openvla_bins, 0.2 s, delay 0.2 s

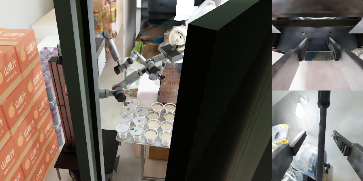R 361 -309 1760, 90 -39 19, 40 57 -72, 52. L 209 -89 2077, 68 64 35, -11 56 -82, 37. Camera 1277, 0 -83 -56

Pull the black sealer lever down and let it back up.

108 144 116 130 127 133 144 119 128 129 129 124 134 99
